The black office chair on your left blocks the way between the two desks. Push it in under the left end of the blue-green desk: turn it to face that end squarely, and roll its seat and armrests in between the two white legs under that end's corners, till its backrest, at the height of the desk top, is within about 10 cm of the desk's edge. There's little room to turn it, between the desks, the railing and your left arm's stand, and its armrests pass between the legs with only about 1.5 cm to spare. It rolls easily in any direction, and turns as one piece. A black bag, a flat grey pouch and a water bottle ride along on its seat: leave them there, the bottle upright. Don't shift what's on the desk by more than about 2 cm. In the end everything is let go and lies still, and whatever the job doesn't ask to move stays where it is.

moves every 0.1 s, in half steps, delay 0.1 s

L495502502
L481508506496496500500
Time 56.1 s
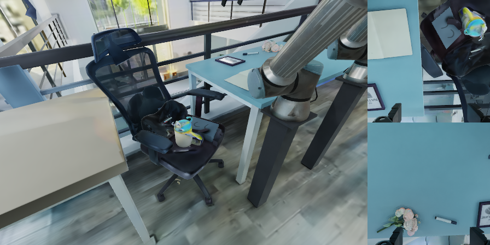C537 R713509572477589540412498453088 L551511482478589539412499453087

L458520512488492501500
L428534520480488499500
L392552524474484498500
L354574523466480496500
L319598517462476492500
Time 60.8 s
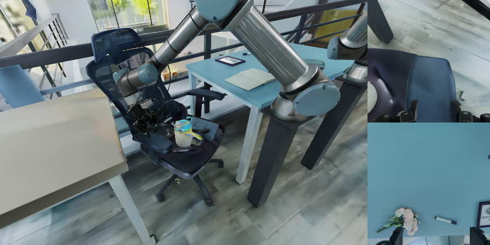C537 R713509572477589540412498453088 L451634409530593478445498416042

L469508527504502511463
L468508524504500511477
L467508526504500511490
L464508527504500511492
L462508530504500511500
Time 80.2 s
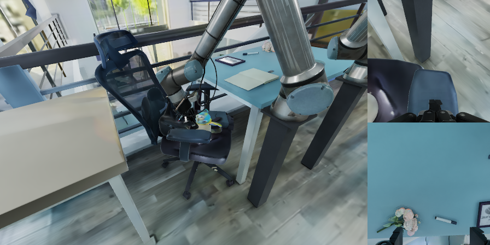C537 R713509572477589540412498453088 L507633416541591491478500402001

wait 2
L485502512503502504500
L444506546507508513500
L384508601515516528500
L318506671524528546500
L340504654522524540500
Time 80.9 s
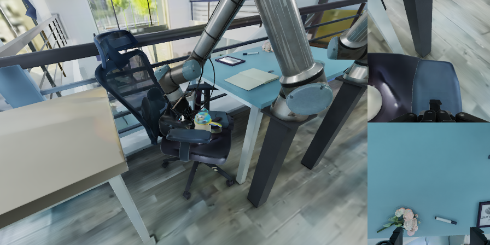C537 R713509572477589540412498453088 L500633421536593492476501403000

L299494717529532553500
L351492671522526540500
L314478742532534552500
L361480692525528539500
L330458773535538556500
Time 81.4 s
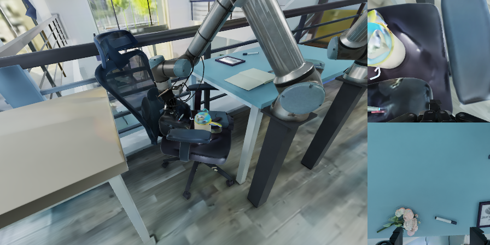C537 R713509572477589540412498453088 L473632449512599502460506408000

L374464716528530543500
L353438798538540557500
L392448732531530545500
L386418807541540556500
L420434740532530543500
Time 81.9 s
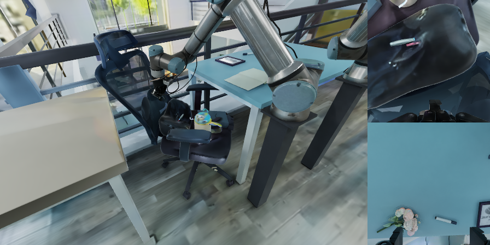C537 R713509572477589540412498453088 L451625487488598518443508418000

L426406803543538553500
L450426732533530541500
L463400783540536549500
L479422716531526536500
L493402750537532543500
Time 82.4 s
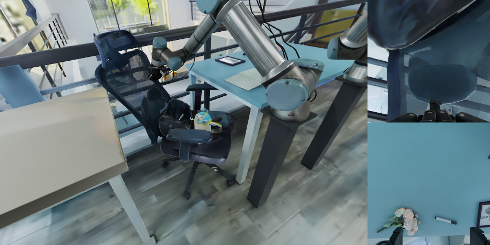C537 R713509572477589540412498453088 L440613526470586540428506431000

L510392756540532545500
L514412704531526536500
L522416688530524533500
L523436641523518525500
L520456598516514517500
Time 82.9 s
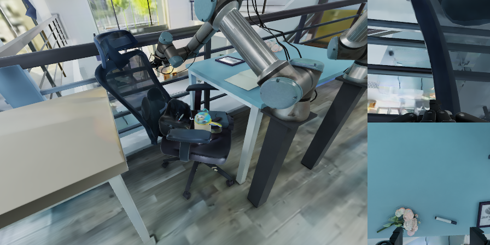C537 R713509572477589540412498453088 L440598560461570559418502443000

L514474561511508510500
L510488534506506505500
L507496517
L504500509
L504502506
